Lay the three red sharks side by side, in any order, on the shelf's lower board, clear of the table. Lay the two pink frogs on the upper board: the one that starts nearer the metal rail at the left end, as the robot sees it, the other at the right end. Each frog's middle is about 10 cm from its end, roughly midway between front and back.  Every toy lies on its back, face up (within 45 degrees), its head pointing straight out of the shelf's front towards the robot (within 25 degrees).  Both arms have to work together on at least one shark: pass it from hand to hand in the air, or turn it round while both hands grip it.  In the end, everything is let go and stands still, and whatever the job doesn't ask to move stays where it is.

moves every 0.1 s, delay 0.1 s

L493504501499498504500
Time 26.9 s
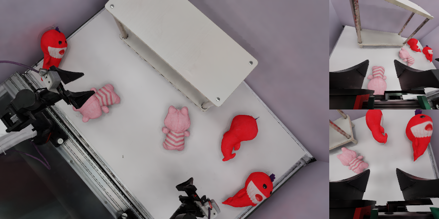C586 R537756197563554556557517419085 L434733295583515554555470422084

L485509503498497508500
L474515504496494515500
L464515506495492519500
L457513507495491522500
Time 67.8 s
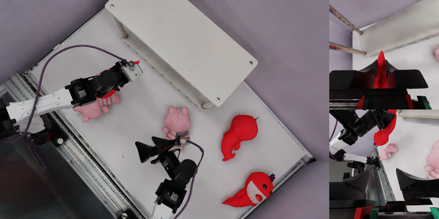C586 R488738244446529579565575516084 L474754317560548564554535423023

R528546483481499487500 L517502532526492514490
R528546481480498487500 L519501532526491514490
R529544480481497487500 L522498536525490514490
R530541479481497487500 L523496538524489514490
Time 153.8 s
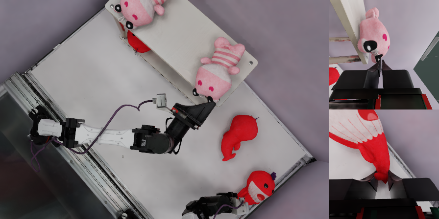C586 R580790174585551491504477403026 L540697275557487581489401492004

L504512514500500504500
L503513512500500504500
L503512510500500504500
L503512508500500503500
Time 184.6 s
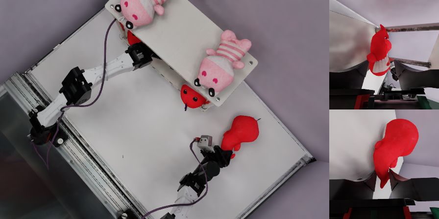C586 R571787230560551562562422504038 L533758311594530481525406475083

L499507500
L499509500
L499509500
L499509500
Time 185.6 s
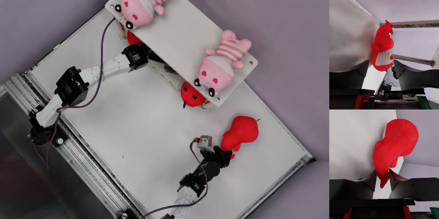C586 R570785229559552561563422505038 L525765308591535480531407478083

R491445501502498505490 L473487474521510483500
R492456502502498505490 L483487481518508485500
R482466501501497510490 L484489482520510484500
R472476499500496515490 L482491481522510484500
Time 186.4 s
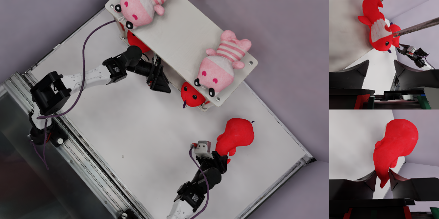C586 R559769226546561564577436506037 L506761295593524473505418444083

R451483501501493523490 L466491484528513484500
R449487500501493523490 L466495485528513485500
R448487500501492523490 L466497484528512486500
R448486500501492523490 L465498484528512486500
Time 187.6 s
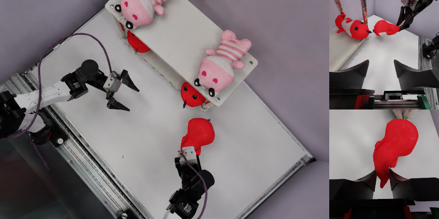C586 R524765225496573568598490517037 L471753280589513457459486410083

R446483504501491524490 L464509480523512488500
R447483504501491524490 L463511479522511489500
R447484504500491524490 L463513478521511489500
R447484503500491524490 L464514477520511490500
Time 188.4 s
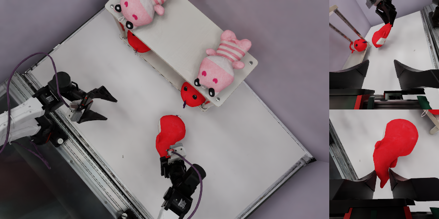C586 R501762227463565566593525527037 L450750268585509448450545426083

R449489501497491527490 L475517474512510491500
R449490500496490528490 L480516476510509492500
R448490500496490528490 L489516478506508495500
R451489498496490527490 L494517481502507498500
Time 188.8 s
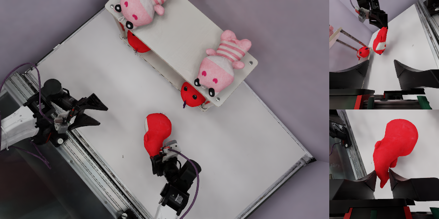C586 R491760228448557563585542532037 L443750261582506443454565440083

R460490497497492522490 L499516486499506501500
R464490496497493520490 L503513489497505503500
R467493496497493519490 L505511490496504504500
R468495496497493518490 L506512490495503505500
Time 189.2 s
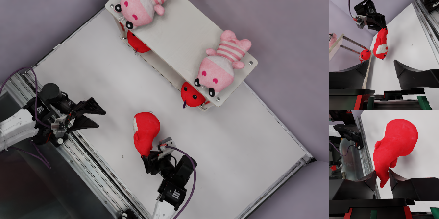C586 R483758229438550560577553535037 L442751259580505441455570444083

R470496495497493517490 L506514492494501506500
R477497495497494514490 L505515496494500506500
R479496495497494513490 L507515496494499507500
R479496496497494513490 L508514496494499507500
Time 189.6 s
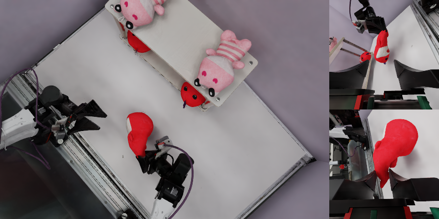C586 R479758229432545558571560537037 L443751257580504440455571446083

R477496496497494513490 L510514494493499508500
R476495495498494513490 L510515494493499508500
R478495495498494512490 L509515495493499508500
R482496494498495511490 L507515497494499507500
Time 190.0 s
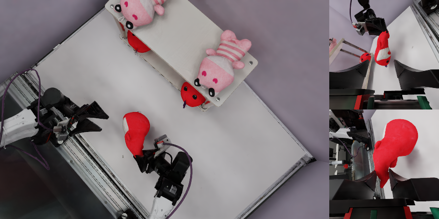C586 R476757229429542557567564537037 L445751255579504439454570446083

R485495495498495509490 L504515499494498507500
R487497495498495508490 L503515499494499507500
R487497494498495508490 L502515499494499508500
R487497494498495508490 L503515498494499508500
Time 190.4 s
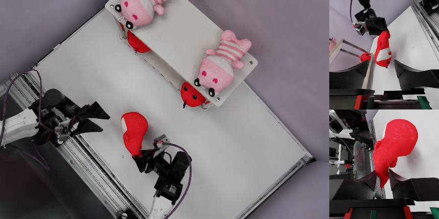C586 R476757230428540556566565538037 L446751255579504439455570445083

R487497494498496507490 L502515498494499508500
R487497494498496507490 L503516498494500508500
R488497494498496507490 L502517498493500508500
R488497494498496507490 L502517498493500509500
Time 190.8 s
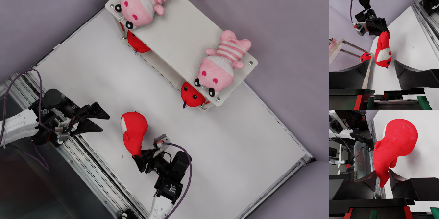C586 R475757230428540556566565538037 L446750255579504439455571445083

R487497494498496507490 L502515498494500508500
R487497494497496507490 L502515499494499508500
R487497494498496507490 L502516499494499508500
R487497493498495507490 L502516499494499508500
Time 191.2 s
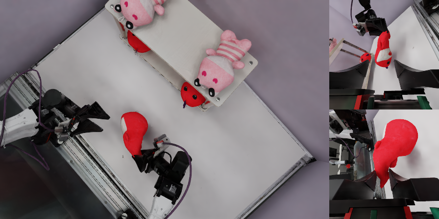C586 R475757230428540556566565538037 L446750255579504439455571445083

R487497494498495507490 L503517499494500509500
R487497493498495507490 L502517498493500509500
R487497493497495507490 L502517499493500509500
R488497493497496507490 L502515499494499508500
R487497493497496507490 L502515498494500508500
R487497493497495507490 L502515498494500508500
R488497493498495507490 L503516499494500508500
R488497493498495507490 L503516499494499508500
R487497493498495507490 L502515498494500508500
R488497493497496506490 L502515498494500508500
R488497493497496506490 L502515498494500508500
R488497493497496506490 L502516498494499508500
R488497493497496506490 L502515499494499508500
R488497493497496506490 L502516499494499508500
R488497494498496506490 L502517499493500509500
R491498495498497505490 L502517498493500509500
R495499497499498504490 L502516498494500509500
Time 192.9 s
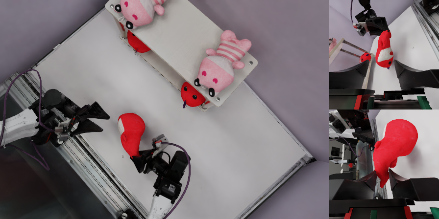C586 R473756229425538554562568539037 L446751255579504439455571445083

R498500498 L502515498494500508500
R498500499 L503516499494499508500
R499500499 L503516499494499508500
L503515499494500508500
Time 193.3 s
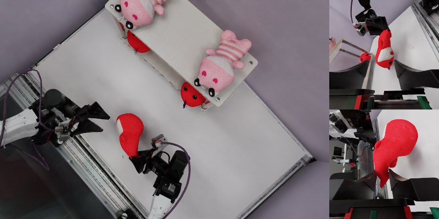C586 R472756228424537553561569539037 L446751255579504439455570445083

L502515499494500508500
L502515499494500508500
L502514498494500507500
L503514498494500507500
L503514498494500508500
L502515498494500508500
L502515498494499508500
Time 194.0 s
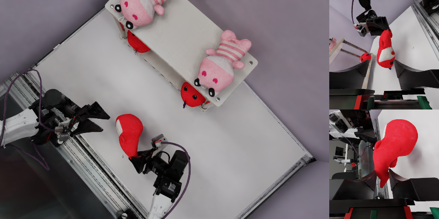C586 R472756228423537553560570538037 L446750255579504439455570445083

L502516498494499508500
L502516498494500508500
L502517498494500509500
L502517498494500509500
L502516499494500508500
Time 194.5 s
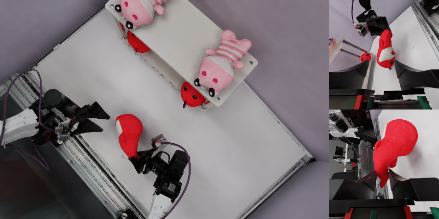C586 R472756228423537553560570539037 L446751255579504439455570445083

L503516499494500508500
L503516499494499508500
L502514498494500507500
L502514498495500507500
L502515499494500508500
L502515498494500508500
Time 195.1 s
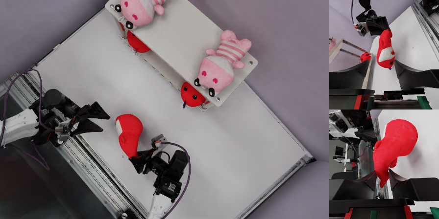C586 R472756228423537553560570539037 L446751255579504439455570445083

L502515498494500508500
R500500500 L514513490493502513500
R500501499 L526512483491505519500
R500501499 L536513475492504518500
L541514476494501515500
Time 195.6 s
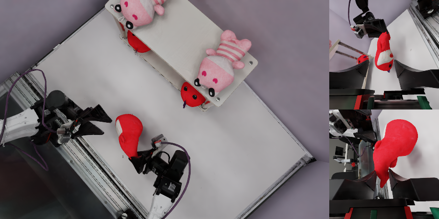C586 R472756228423537553560570539037 L451750250575507434447566447083

L529519485495497512500
L527513488496495508500
L528504492498494503500
L530503489498496503500
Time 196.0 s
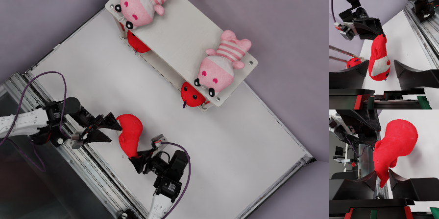C586 R472756228423537553560570539036 L457755245574512434441559445083

L526503489498497503500
L524502493498496502500
L521501494498496502500
L519503493497497502500
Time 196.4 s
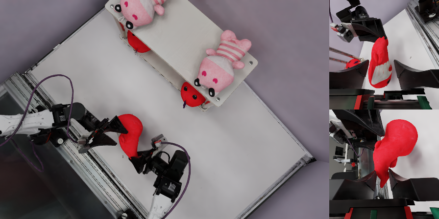C586 R472756228423537553560570539036 L462756241575512435442559445083

L518503493497498502500
L517503494497498502500
L515502495498498502500
L515502494498499502500
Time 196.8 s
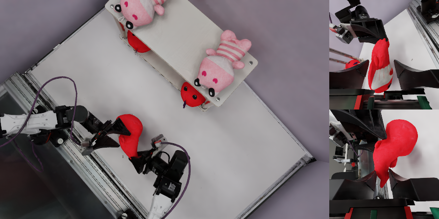C586 R472757228423537553560570539036 L464756240575512435442559444083

L515503493498499502500
L514504494498499503500
L511505496498499503500
L510503497498499503500
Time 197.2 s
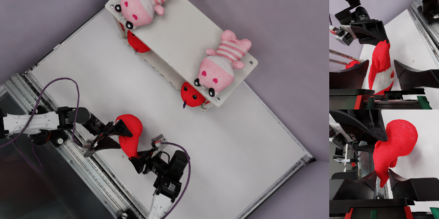C586 R472757228423537553560570539036 L466756239575512435443560444083

L509503498498499503500
L509504498498499503500
L508504497498499503500
L508505497497499503500
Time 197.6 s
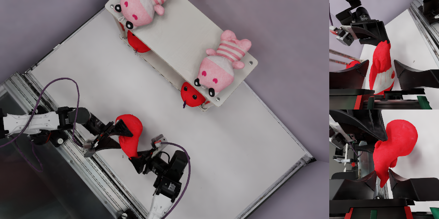C586 R472757228423537553560570539036 L466755239575511435443560444083

L508505497497499504500
L508505497497500503500
L507506497498500504500
L507506497498500504500
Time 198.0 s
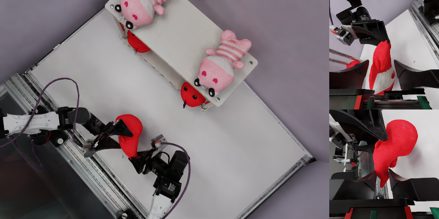C586 R472757228423537553560570539036 L466755239576511436443560443083

L507506497498500504500
L507506497498500504500
L507506497498500504500
L507506496498500504500
L507506497498500504500
L506506497498500504500
L505506497498499503500
L505505497498499503500
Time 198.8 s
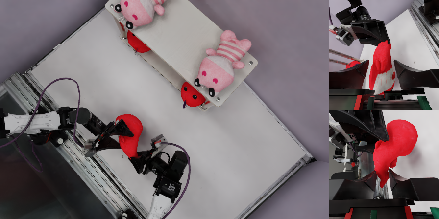C586 R472757228423537553560570539036 L467755239576511435443560443083

L505505497498499503500
L505505498498500503500
L505505498498500503500
L505505498498500503500
L505504498499499503500
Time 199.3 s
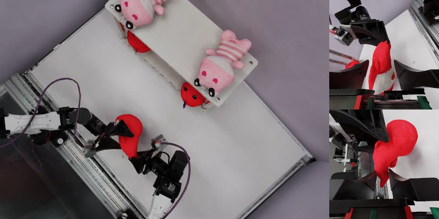C586 R472757228423537553560570539036 L467756238575511435442559443083

L505504499
L505504499
L504504498
L504504498498500503500
L505506497
L507507496
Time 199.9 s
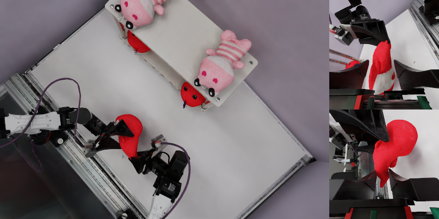C586 R472757228423537553560570539036 L467756238576511436443559443083

L507507496
L506505496
L506502497
L506501498
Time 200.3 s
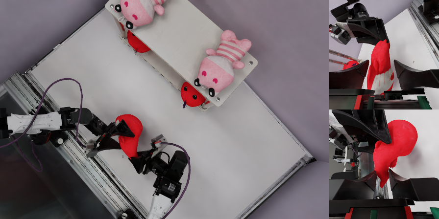C586 R472757228423537553560570539036 L467757238575512435441558443083

L506501498499499501460
L506501498499499501460
L505501498499499501460
L504502497499500501460
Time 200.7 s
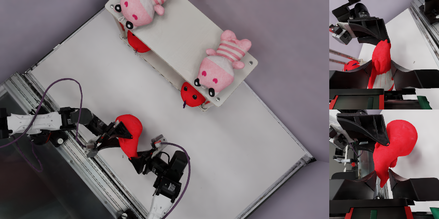C586 R472757228423536553560570539036 L467757238576512436442558443056

L504502497499500501460
L504502497499500501460
L504502497
L504502496
L504502497
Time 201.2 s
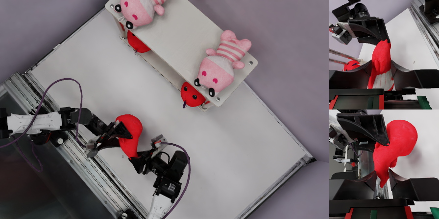C586 R472757228423537553560570539036 L468757238576512436442558443056

L504501497
L503501497
L503501497
L503501497
L503500497
L503501497
L503500497
L502500497
L502500497
L502500497
L502500497
L502500497
L502501497
R499498501500499501532 L502500497
R499498501500499501532 L502500497
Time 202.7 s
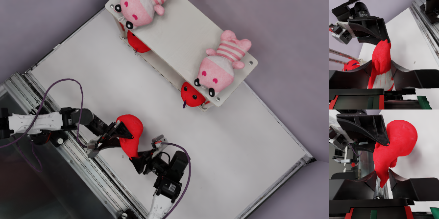C586 R472757228424537553560570538036 L468757238576512436442558442056

R499498501500499501530 L502500497
hold
L501500502
L501499502
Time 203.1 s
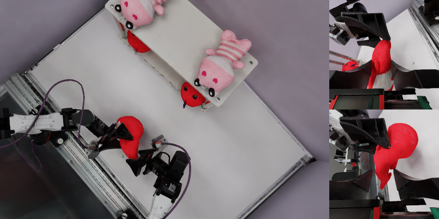C586 R472756228423536553559570539067 L468758237575513435441557442056

L501499502
R504501497 L501499502
R508500493 L501499502
R514498489 L501499502
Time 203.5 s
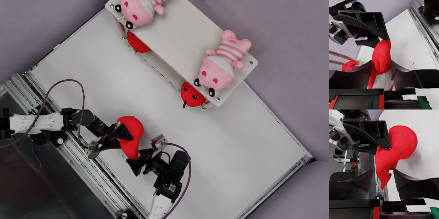C586 R472755228423536552560569541067 L468758237575513435441557442055

R518497486 L501499502
R521495484497502501500 L501496509496497501490
R520495483497501501500 L502492516493494502490
R518495482497501502500 L504488525488490504490
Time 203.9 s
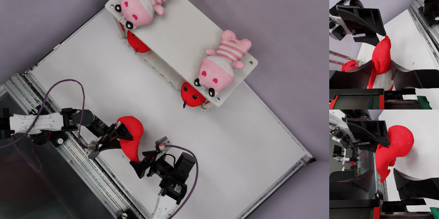C586 R478753225423537553561568541067 L468758237576512436441554441055

R517496481497500502500 L506484533484487505490
R517496480497500503500 L509482539481485505490
R517495480497500503500 L512481540479484505490
R519493479497501502500 L514483539478483505490
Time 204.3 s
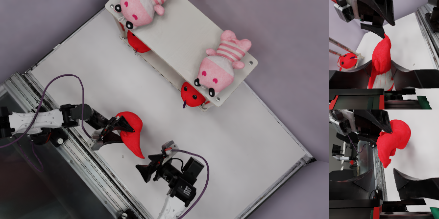C586 R484751222424537553562567542067 L470754247583508444446540426055

R521492477497502502500 L516488538478483507490
R527490477499505499500 L516491538477482507490
R531489477501507496500 L517492540477481507490
R528492482502510493500 L517494542477481506490
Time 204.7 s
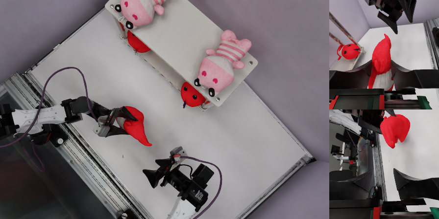C586 R492747218427537557564565541067 L475753256590505456456519412055

R523494488503511491500 L517495542477481506490
R516496494504512489500 L517495542477481505490
R513498497504513488500 L517495542477481505490
R512502500503514488500 L517495542477481504490
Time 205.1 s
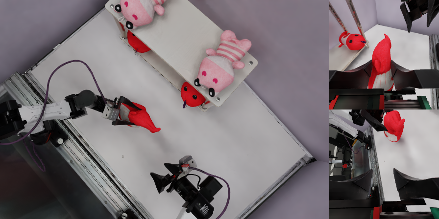C586 R497744217435538566573556539067 L480753266595504470471496405055

R515505504503515489500 L516497543477480504490
R517507507503516489500 L516498543477480504490
R517508509503516490500 L515499543477480504490
R517507510504517490500 L516500544477480504490
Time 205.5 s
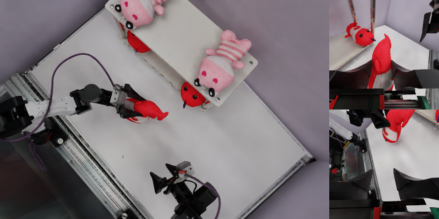C586 R498743218447539575582546534067 L486753276599505486487474404055

R517506511505517489500 L515503544476480505490
R516505513506518489500 L514507544475480506490
R515503515507518488500 L513508543475480506490
R516503516508519489500 L513509544475480506490
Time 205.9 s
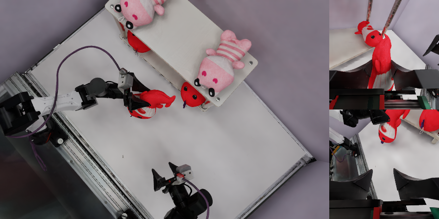C586 R500744220460539583590536527067 L491753286600508501504454412055

R517502517509519489500 L513510544476479505490
R518501517511520489500 L513510544476479505490
R519500518512521488500 L513510545476479506490
R519499517513522488500 L516508546476478507490
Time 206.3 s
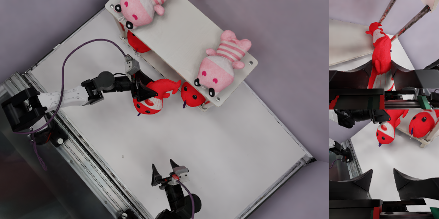C586 R501746224473535590595526518067 L497755296598514515520436426055

R520496517514522488500 L518506548477478508490
R520494516514522489500 L521504548481479509490
R520493515514521490500 L522505547484481511490
R520492512512519492500 L516508540488484510490
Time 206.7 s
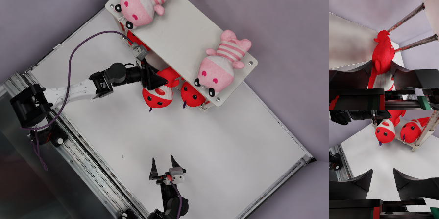C586 R501747228488528595598515508067 L507753307593522528535425443055

R520492511513520492500 L513510537491487511490
R519492510514520492500 L510514533494489511490
R516493507513518493500 L507513529496491509490
R517492506513518493500 L505515527497493507490
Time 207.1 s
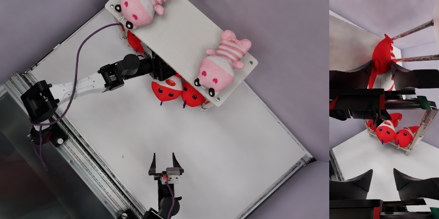C586 R502748231498521598600509500067 L514753315589530534544425451055

R519489506513518493500 L501517524498494506490
R518490505513517493500 L502516524499495504490
R516492503510514496500 L500512521500496503490
R516495501509513497500 L499509518500496502490
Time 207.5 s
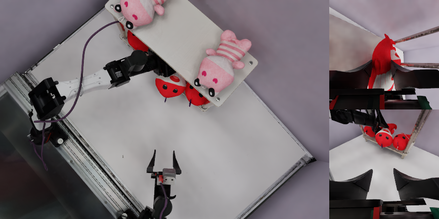C586 R503746233507513599600502492067 L516758318587535536549426454055

R515496500508512498500 L499505517501497501490
R513498500507512499500 L500504517501497500490
R512500499506511499500 L500505518501497500490
R512499499506511499500 L500506518501497500490
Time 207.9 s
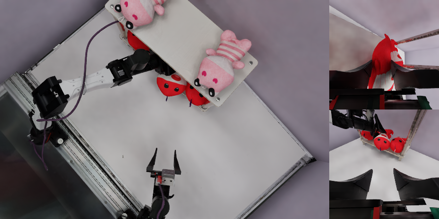C586 R504745234512509599599500488067 L517760320586536536550426455055

R512500498507511499500 L501505518
R511500498506510500500 L500503516
R511500497505509501500 L498502514
R511499496504508501500 L496502512
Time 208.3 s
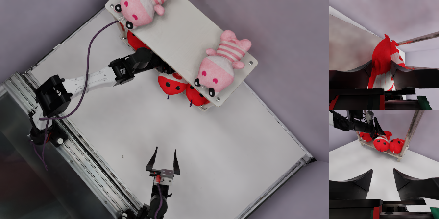C586 R505746235515507599599498485067 L518761321586536536550426455055

R510499496504508501500 L496501512
R509499496504507501500 L496501512
R509500496504507501500 L496501512
R509500496504507501500 L496501512
